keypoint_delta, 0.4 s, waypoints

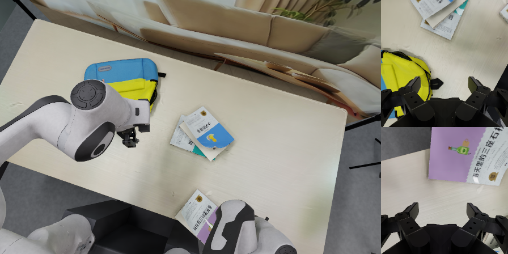R 190 908 -117, -10 98 18, -83 -18 53, 85. L -185 752 183, 6 100 3, 5 3 -100, 85. Camera 1003, 0 97 24, 100 0 0

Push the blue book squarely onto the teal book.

R543487428424507536500443579 L656550560543497511481500498
